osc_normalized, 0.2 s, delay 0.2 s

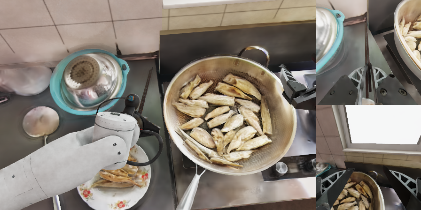R 461 -297 287, 93 27 -24, 27 -96 -2, 82. L 437 70 60, 54 -14 -83, -26 -97 0, 12. Camera 113 21 801, 44 -1 -90, -2 -100 0

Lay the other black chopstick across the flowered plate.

[0.000, 0.000, 0.000, 0.000, 0.000, 0.000, -1.00, -0.237, 0.144, 0.000, -0.014, -0.001, -0.228, 1.00]
